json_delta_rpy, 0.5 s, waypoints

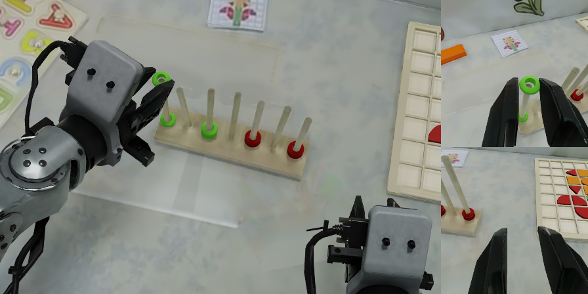R 318 -129 88, 90 12 -42, 13 -99 0, 25. L 383 108 121, 84 -35 -41, -39 -92 -1, 18. Camera 117 -24 711, 34 9 -94, 24 -97 0

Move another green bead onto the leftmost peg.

{"right": {"position": {"x": -0.5, "y": 0.0, "z": -0.1}, "rotation": {"roll": 0.0, "pitch": 0.0, "yaw": 0.5}}, "left": {"position": {"x": 0.1, "y": 0.4, "z": -5.8}, "rotation": {"roll": 0.7, "pitch": -0.1, "yaw": 0.3}, "grip": 0.07}}
